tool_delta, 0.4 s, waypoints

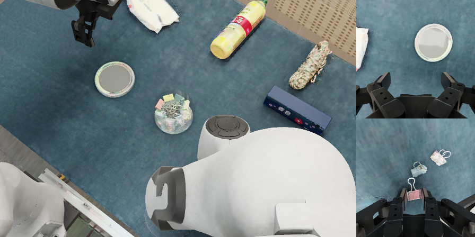R 76 875 133, -1 94 -34, 51 -29 -81, 25. L -192 771 588, 0 100 0, -43 0 -90, 85. Camera 902, 0 91 41, 100 0 0

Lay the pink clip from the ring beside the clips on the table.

R504497498501502501511 L500500500500500500499
